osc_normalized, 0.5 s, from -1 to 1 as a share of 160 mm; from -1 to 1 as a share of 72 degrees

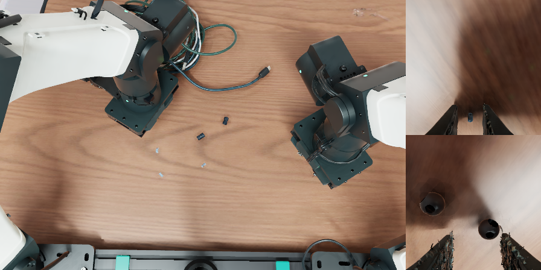R 173 -172 28, -2 1 -100, -83 -55 1, 36. L 246 95 13, -1 1 -100, 85 -52 -2, 20. Camera -8 -9 685, 32 2 -95, 3 -100 -1

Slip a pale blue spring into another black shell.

[-0.036, -0.014, 0.000, 0.002, -0.003, -0.191, 0.24, 0.000, 0.000, 0.000, 0.000, 0.000, 0.000, 0.58]
